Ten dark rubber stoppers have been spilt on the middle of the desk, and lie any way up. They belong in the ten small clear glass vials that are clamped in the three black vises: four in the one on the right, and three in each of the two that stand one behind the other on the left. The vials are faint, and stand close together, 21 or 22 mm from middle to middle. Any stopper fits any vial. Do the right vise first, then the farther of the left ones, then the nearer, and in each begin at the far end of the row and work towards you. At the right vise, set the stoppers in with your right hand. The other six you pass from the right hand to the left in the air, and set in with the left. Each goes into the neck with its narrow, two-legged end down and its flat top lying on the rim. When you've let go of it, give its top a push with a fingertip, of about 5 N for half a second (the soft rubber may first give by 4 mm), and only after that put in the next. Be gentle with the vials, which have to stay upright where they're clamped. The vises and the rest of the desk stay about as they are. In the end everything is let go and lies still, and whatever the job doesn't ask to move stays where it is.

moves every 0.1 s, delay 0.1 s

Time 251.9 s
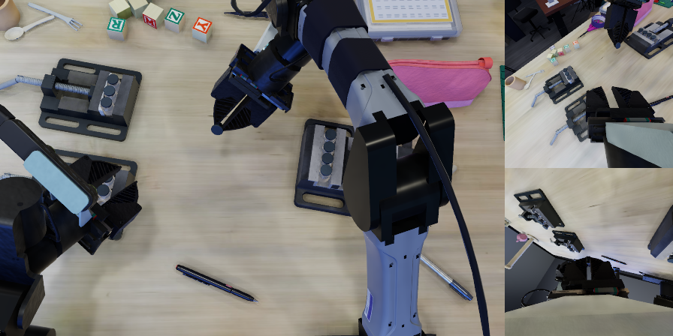C570 R496683333442575470578542454010 L467682313550547573574520436031

R464463510493514521491 L518446514531507494500
R468469501494510517491 L518442513532507494500
R473474491494507513491 L518440512533507494500
R479474490497504510491 L520440510534508494500
R484471495501502509491 L520439508535508494500
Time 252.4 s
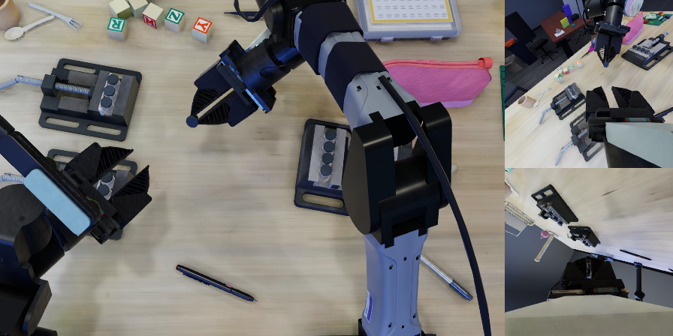C570 R488681332430565470567544440010 L473673316557529577570531436031

R490471501503502508491 L521436507537509493500
R494474503503502507491 L523432505539509492500
R495476501502502507491 L522439505539510492500
R495477501502501507491 L522447505538510492500
R496479501502501506491 L516460505532509494500
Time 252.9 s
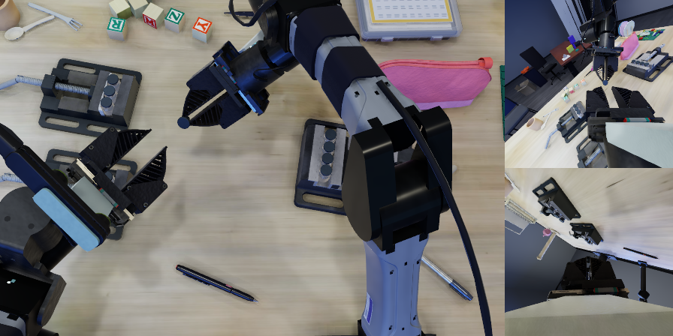C570 R486678332427563472564547440010 L479668321563512577567543439031

R498486501501501504491 L513464502527508495500
R499493502 L510459499526506495500
R500497502 L509461498524506495500
R500499502 L506466497520505495500
R500500502 L505470496518504496500
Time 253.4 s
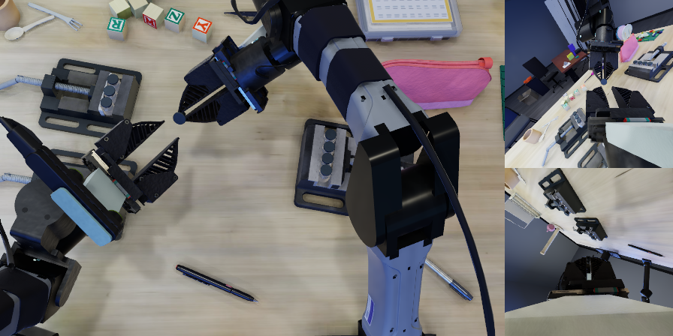C570 R485674331425560472562550440010 L482672325566507575564546439031

L505469495517504496500
L505473495515504497500
L504476496513503497500
L504477497513503497500
L504478497512503498500
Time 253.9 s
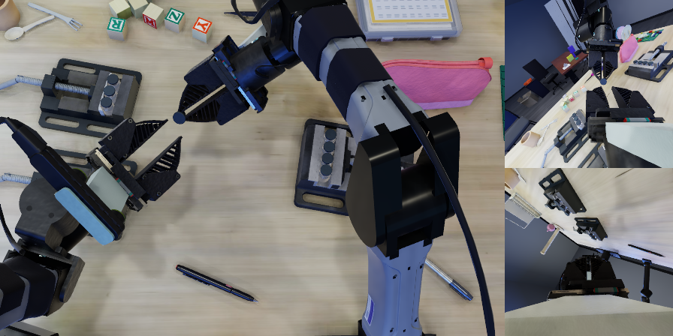C570 R485674332425560473562550440010 L483674326567506574564547439031

L503475497513503497500
L503471496514503497500
L504471496514503497500
L504470495514503497500
L504470496514503497500
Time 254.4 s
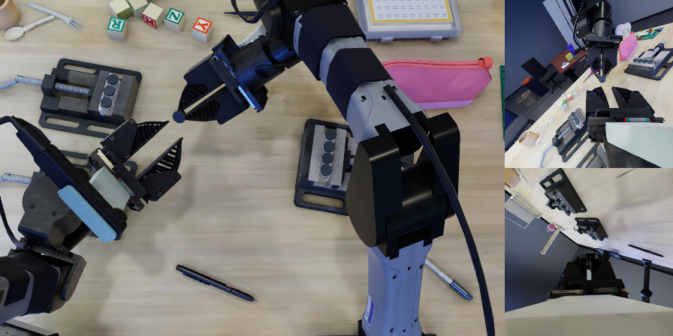C570 R485674332425560473562550440010 L483675326567507574563547438031

L503470496514503497500
L503472496513503497500
L502476496511502497500
L501481497509501498500
L500486498506501498500
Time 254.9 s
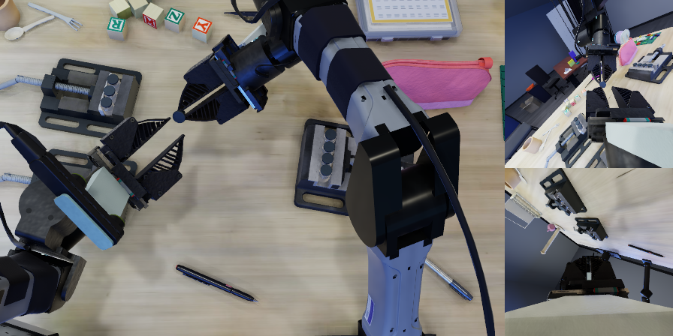C570 R485674332425560473562550440010 L484670325569499572562551441031

L500492499504500499500
L500496499
hold
L498502501
L498503501
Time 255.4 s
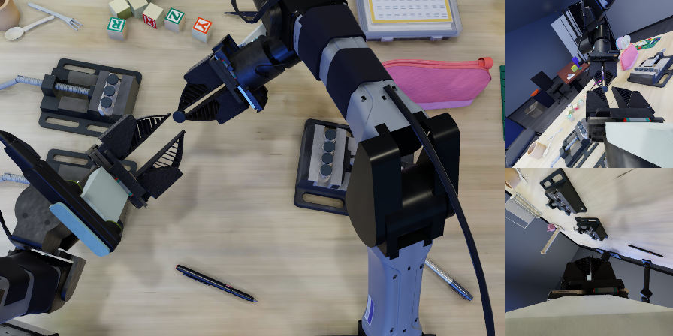C570 R485674332425560473562550440010 L484667325570495572563553443031

L499503501
L499503500
L500502500
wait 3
L500504505498500500500
L501506508497500500500
L502506508
L502503510498500500500
L502499511
L502499513500499500500
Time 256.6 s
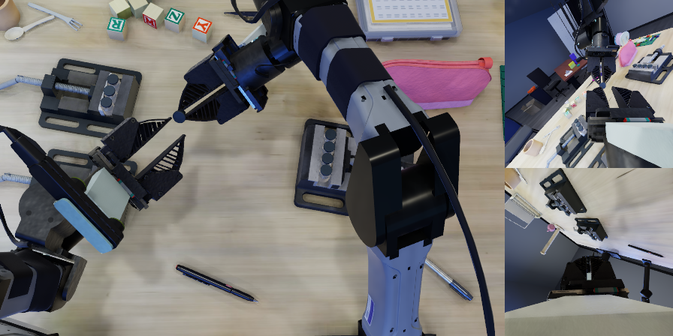C570 R485674332425560473562550440010 L484671325570499572562551441031

L502497512
L502496512501499500500
L502497513500500500500
L502498512
L502498510
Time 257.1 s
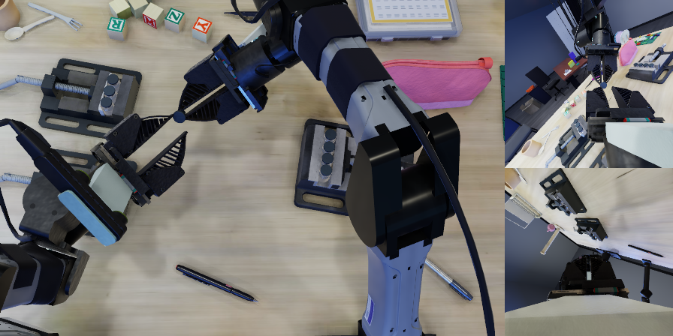C570 R485674332425560473562550440010 L485671328569500572562551440031

L501499508
L501499508
L501499508
L501499508
L500500506
L500502503
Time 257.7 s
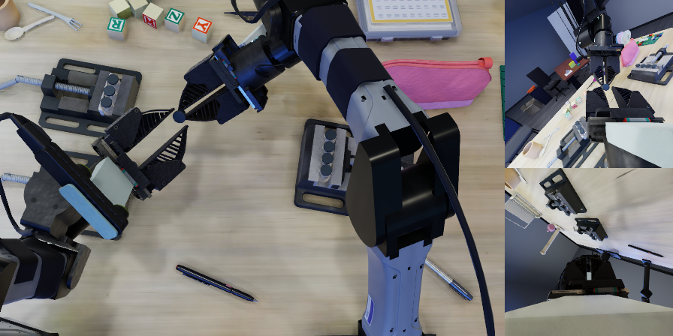C570 R485674332425560473562550440010 L485670329569500572562551441031

L500502501
hold
hold
hold
hold
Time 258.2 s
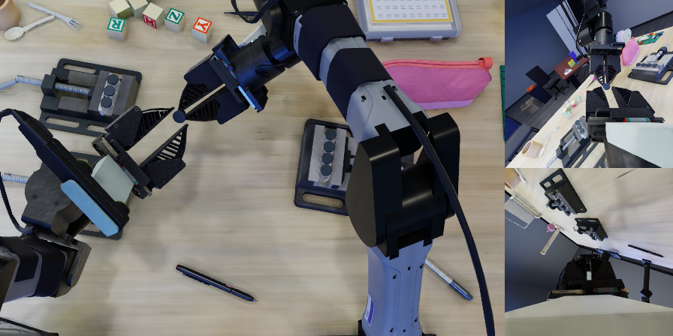C570 R485674332425560473562550440010 L485671330569501572562551440031

L500499500500500499479
L500499500500500499479
L500499500501500499488
L500499500501500500495
L500499499501500500495
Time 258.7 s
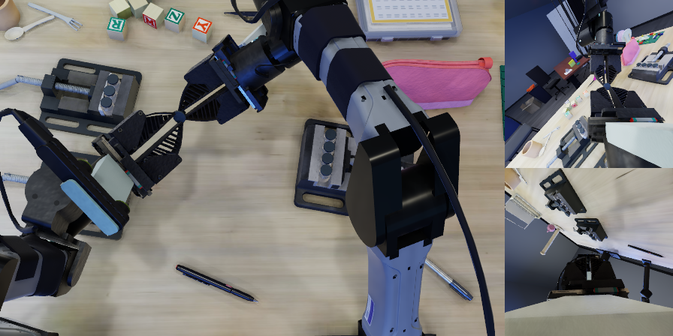C570 R485674332425561473562550440010 L485671330569501572562551440015

L500499499500500500495
L500499499500500500505
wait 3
R499499499500500501523
R499499500500500501523
R499499500500500501517
hold
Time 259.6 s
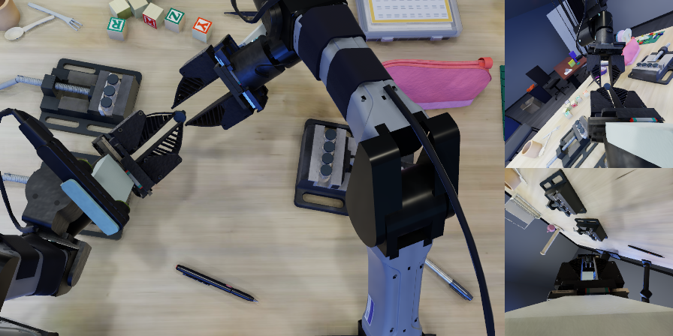C570 R485674332425561473562550440031 L485672330569501572562551440015

hold
hold
R511502501504498498500 L493507496495497500500
R522504503507496496500 L486515491488493501500
R530504498513493493500 L478520486483488501500
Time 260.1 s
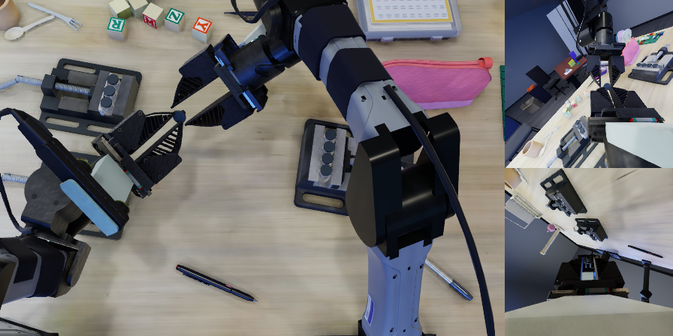C570 R485674332425561474563552442031 L484671329569502573562550440015

R536503492517491490500 L471527485478482500500
R536501483520489488500 L468531485475478499500
R535496475522488487500 L468536485473475498500
R534493475523488487500 L467537485473474497500
R534495478524488487500 L464539486472472497500
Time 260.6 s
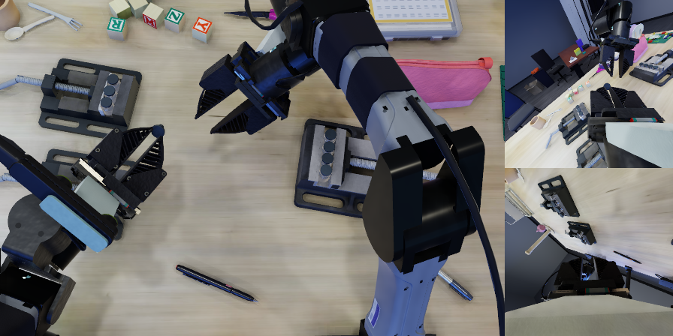C570 R495675329432570478571555457031 L477667322556508583574540446015

R534499481525488487500 L462542487472471496500
R534502482525488486500 L462540487473471496500
R533502482525488487500 L462535489475471496500
R532500483525488487500 L463527490477471495500
R532500482522488488500 L465519491480471494500
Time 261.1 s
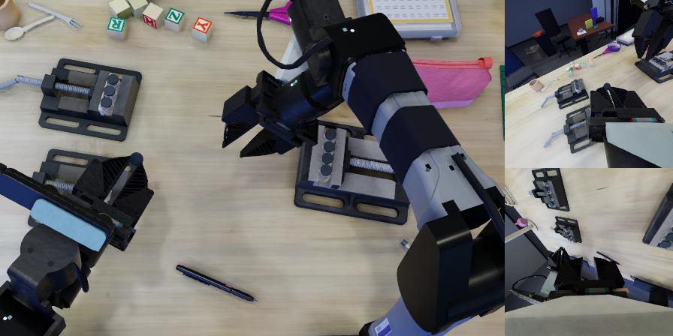C570 R505674319443581489581555480031 L469676314534527590589522459015

R531500483520489489500 L467515490481472493500
R529502486516492491500 L468516490482472493500
R527503490513495493500 L469515490482472492500
R521503497509497494500 L472515490483472492500
R515503501507498495500 L474518490482472493500
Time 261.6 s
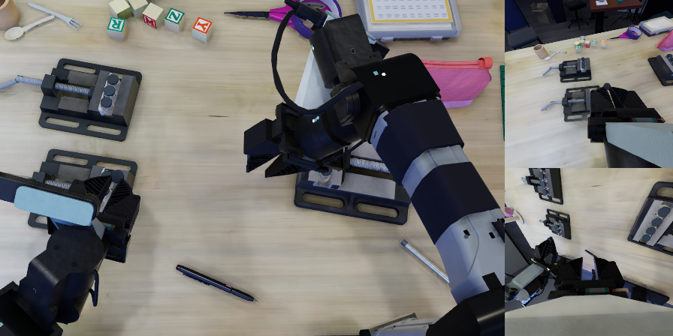C570 R513673312448586497586552497031 L461681309513547587599504483015

R511503502506498495500 L477520491482473493500
R510503502505499495500 L478519493484474493500
R510503502505499496500 L481516496487477494500
R510502502505499496500 L484513498491480495500
R509501502505499496500 L487510500493483497500
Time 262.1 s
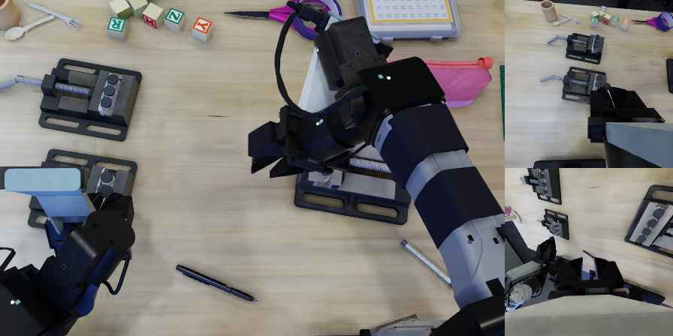C570 R515674312450587498587550499031 L457689306498565576600495507015

R506500502504500497500 L489505501496487498500
R503500501 L490503502498490500500
L490503501499492501500
L490505501499493502500
L490507501498493503500
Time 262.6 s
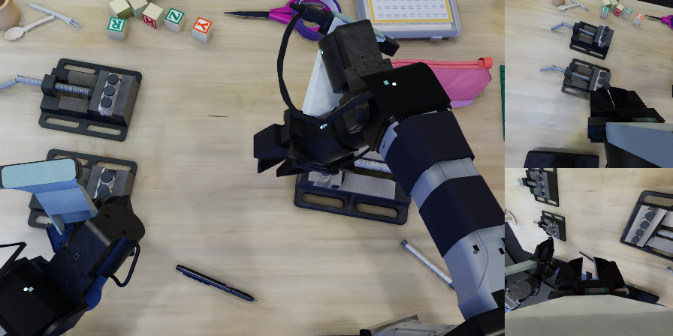C570 R516673313453588502588547502031 L456692306494568573599492515015

L490506501498494503500
L491504501499495503500
L491502501500496503500
L492501501500496503500
L492501501500496503500
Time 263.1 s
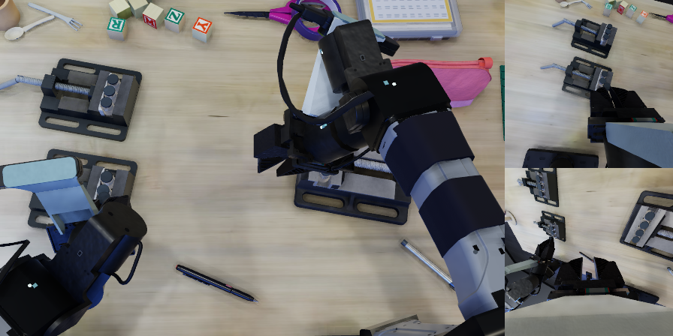C570 R516673313453588502588547502031 L455693306493570571598493517015

L492501501500496503500
L492501501500496503500
L493500501500497503500
L495500500
L497499500
hold
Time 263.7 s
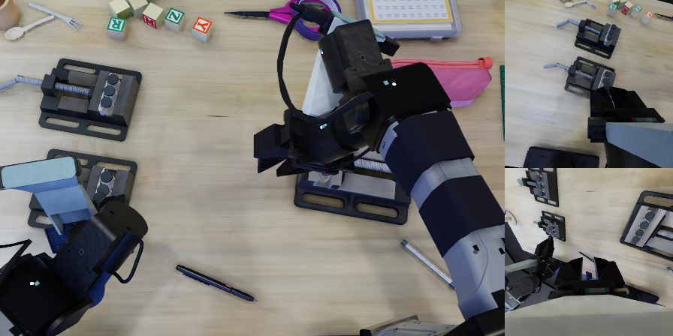C570 R516673313453588502588547502031 L453694306488570571598496520015

L501498501
L501498501
L502498501
L502498501
hold
hold
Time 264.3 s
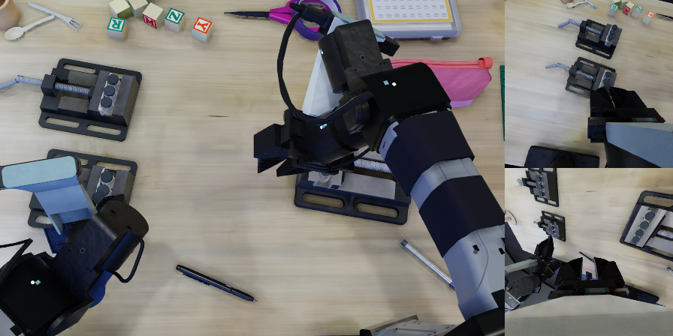C570 R516673313453588502588547502031 L453693306488569571598496521015

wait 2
L500504499499500501500
L499507499498500502500
L499509498497500503500
L499510498496500503500
L499507498497500502500
L499506499498500502500
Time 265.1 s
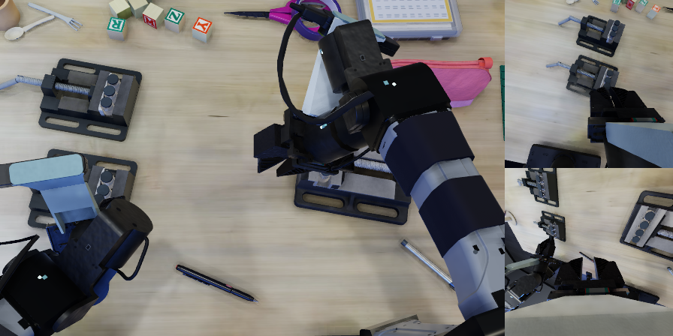C570 R516673313453588502588547501031 L453697305485572568598501521015

L500504499
L500505499498500501500
L500505499
L500504499
L500503499
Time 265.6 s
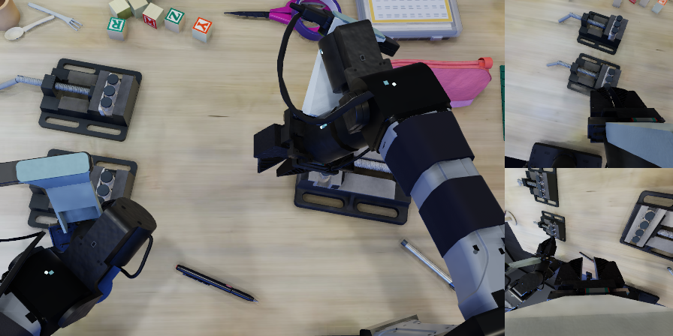C570 R516673313453588502588547501031 L453698305484573567598502521015

L500503499
L500503499
L500503499
L500503499
L500503499
L500503499
L500503499
L500503499
L500503499
L500503499
L500503499
L500503499
L500502499
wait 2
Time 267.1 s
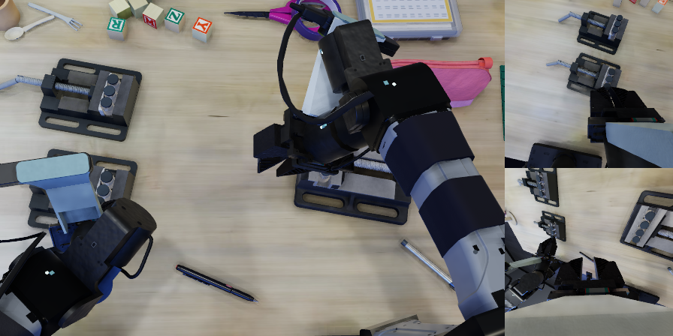C570 R516673313452588502588548501031 L453698305484573567598502521015

hold
L500501499499501501517
L500501499499501501517
L500501499499501501511
hold
hold
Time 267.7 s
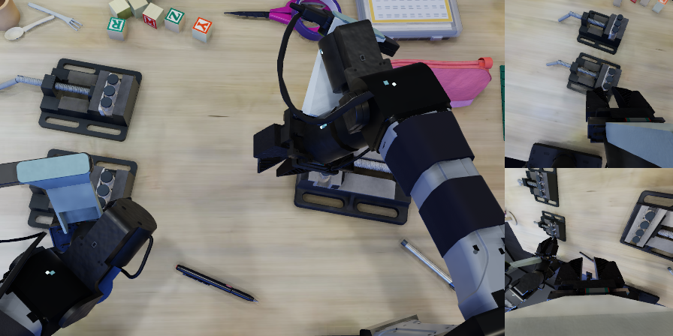C570 R516673313452588502588548501031 L453698305484573566598502521031

hold
L501493501502500498500
L503486503505500495500
L502488502505500496500
L501491502504500497500
L500496500
L500497500
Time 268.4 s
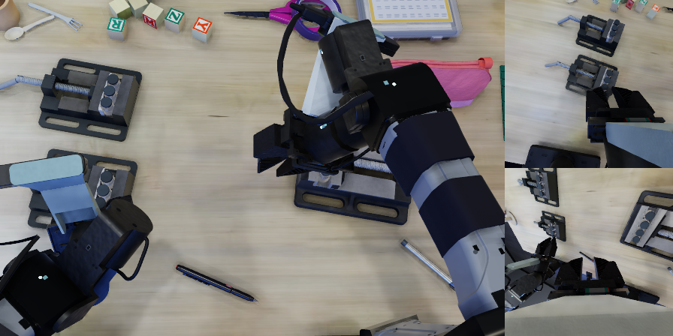C570 R516673313452588502588548501031 L453696305487571569598498521031

L500497500
L499497500
L499497500
L499497500
hold
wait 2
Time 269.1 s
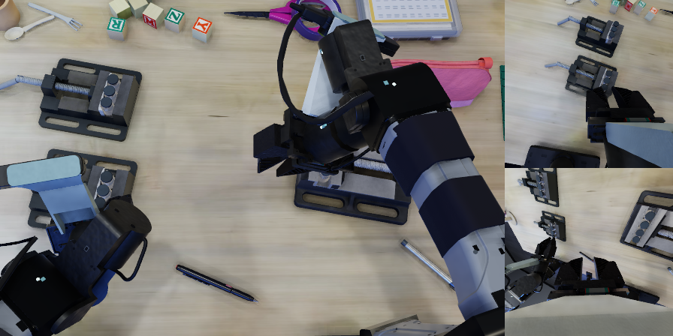C570 R516673313452588502588548501031 L453695306487571570598497521031

hold
L492500500501497500500
L486499500502495499500
L482500500502493499500
L481500500502493499500
L487501500501495500500
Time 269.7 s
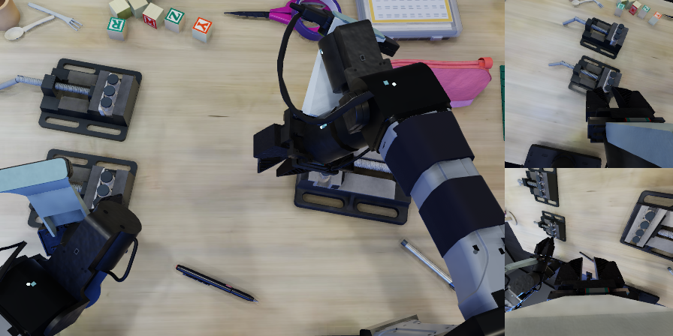C570 R516673313452588502588548501031 L449695305485569570596495526031

L493505500498497502500
L499508500495500504500
L500508501495500505500
L501508501495500505500
L503504503496500504500
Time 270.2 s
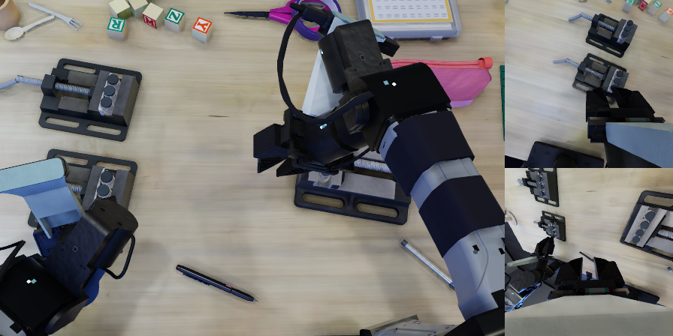C570 R516673313452588502588548501031 L447698304481572567596500528031

L502504501495500503500
L501505499494501503500
L501506497495501502500
L502505497495501502500
L502505497495501502500
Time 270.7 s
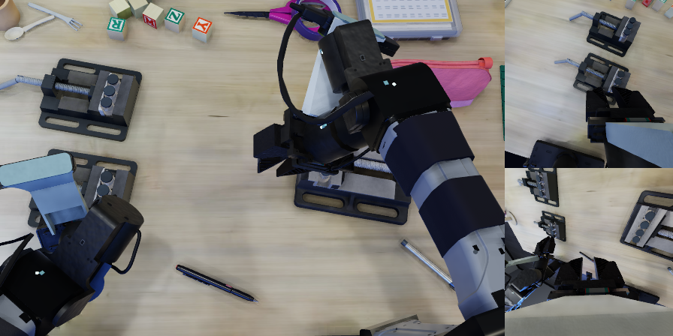C570 R516673313452588502588548501031 L447699305479572566596502528031

L501505497495501502500
L501505497495501501500
L501505496496501501500
L502505496496501501500
L502505497496501501500
L501505497496501501500
L501505496495501501500
L501506495495502501500
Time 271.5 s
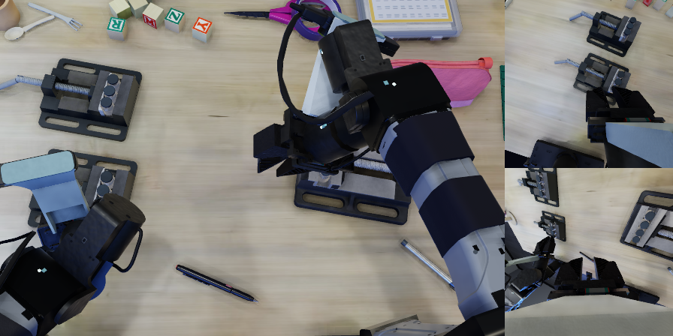C570 R516673313452588502588548501031 L447699305478573565596503529031

L501506495495502501500
L502506495495502500500
L503498500501501498500
L505490505506500495500
L505481506512500491500
L504473507516500487500
L504467506520500484500
L505465506521500483500
L500477494510500492500
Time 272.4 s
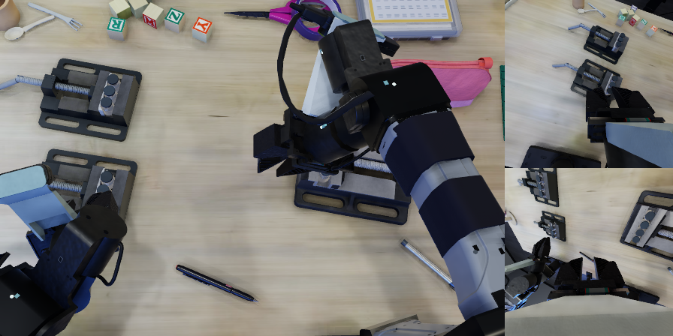C570 R516673313452588502588548501032 L448690306488562577595485527031

L495488483499499501500
L494489479490499508500
L495479481488498511500
L495470487488497511500
L495470488488497512500
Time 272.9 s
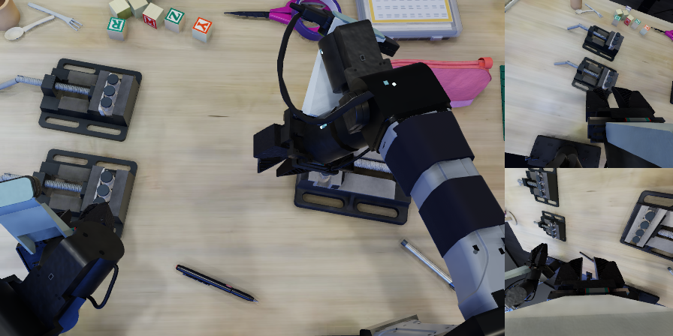C570 R516673313452588502588548501032 L449685300488567573596490525031

L495471490489496510500
L498470492491497509500
L500473495495498506500
L501476496498499503500
L499483498
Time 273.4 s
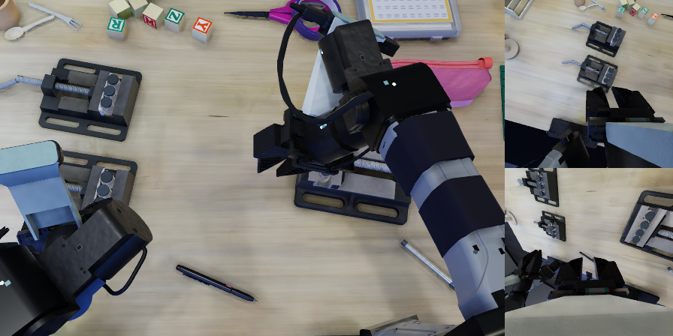C570 R516673313452588502588548501032 L450676297480575563596504526031

L498488499
L499491501
L500491502
L500490503503499500500
L501490504503499500500
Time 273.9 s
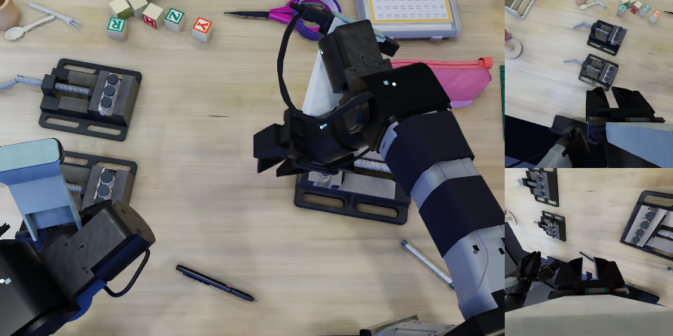C570 R516673313452588502588548501032 L450674296479576561596505526031

L500491504503499500500
L500494503
L499497502
hold
hold
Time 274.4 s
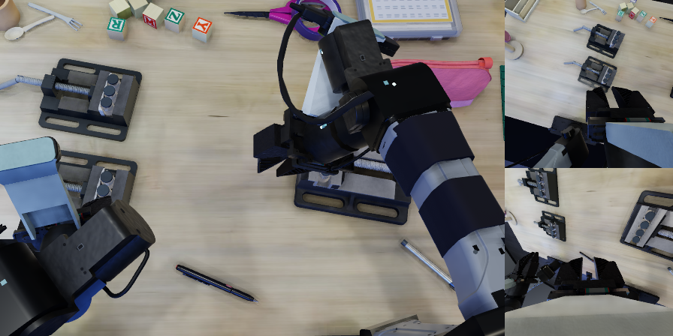C570 R516673313452588502588548501032 L450672297479575563596504527031

hold
hold
hold
hold
hold
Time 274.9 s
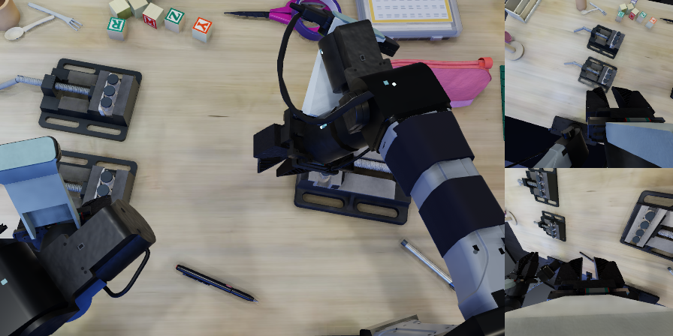C570 R516673313452588502588548501032 L450672297479575563596504527031

hold
hold
hold
hold
hold
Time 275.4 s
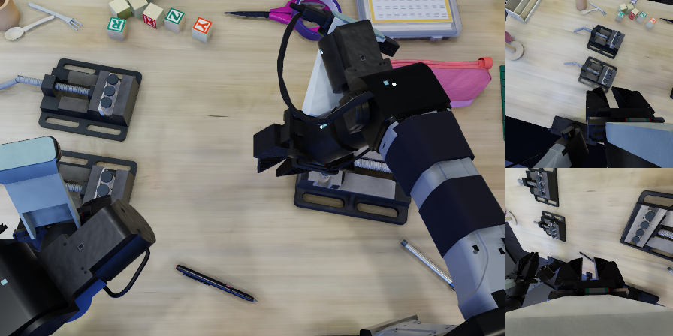C570 R516673313452588502588548501032 L450672297479575563596504527031

hold
hold
hold
hold
hold
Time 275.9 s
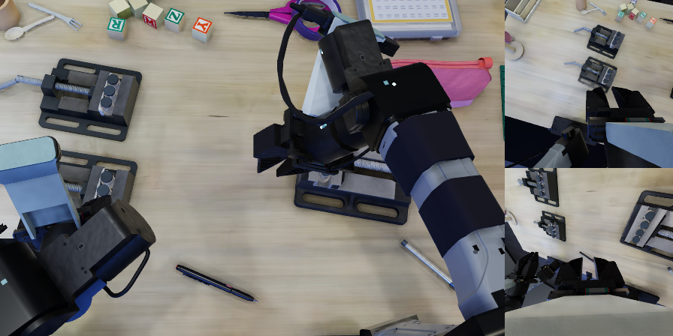C570 R516673313452588502588548501032 L450672297479575563596504527031

done
